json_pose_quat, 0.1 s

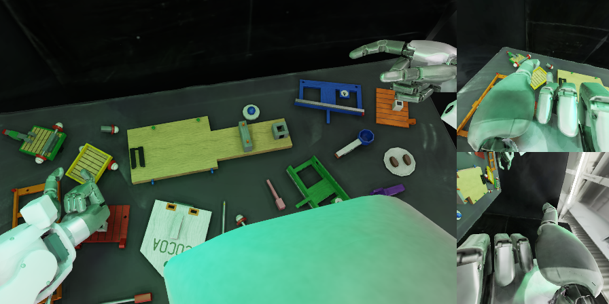R 480 -247 313, -7 99 -13, -83 1 56, 95, tips -61 -42 198, -63 -158 198, -25 -78 97, -5 -81 91, 14 -86 82. L 459 323 157, 100 8 -2, 5 -77 -64, 32, tips -47 75 196, -47 116 197, -27 76 99, -5 78 94, 13 84 84. Camera 159 60 799, 41 -7 -91, -17 -98 0
{"right": {"position": [0.480, -0.247, 0.313], "rotation": [0.288, -0.372, 0.652, 0.595], "gripper": 0.095, "thumb": [-0.061, -0.042, 0.198], "index": [-0.063, -0.158, 0.198], "middle": [-0.025, -0.078, 0.097], "ring": [-0.005, -0.081, 0.091], "little": [0.014, -0.086, 0.082]}, "left": {"position": [0.459, 0.323, 0.157], "rotation": [0.264, -0.681, 0.217, -0.647], "gripper": 0.032, "thumb": [-0.047, 0.075, 0.196], "index": [-0.047, 0.116, 0.197], "middle": [-0.027, 0.076, 0.099], "ring": [-0.005, 0.078, 0.094], "little": [0.013, 0.084, 0.084]}}

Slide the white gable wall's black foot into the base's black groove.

{"right": {"position": [0.480, -0.246, 0.313]}, "left": {"position": [0.422, 0.294, 0.122], "rotation": [0.192, -0.757, 0.207, -0.590]}}
